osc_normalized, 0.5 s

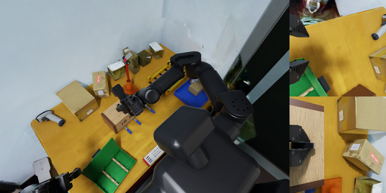R 487 -42 158, 58 2 -82, 4 -100 0, 12. L 334 352 221, 40 -14 -91, -34 -94 0, 52. Camera 21 188 1002, 41 -38 -83, -68 -73 0

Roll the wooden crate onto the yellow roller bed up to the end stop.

[0.008, -0.195, 0.001, 0.000, 0.001, 0.001, 1.00, 0.000, 0.000, 0.000, 0.000, 0.000, 0.000, 0.02]
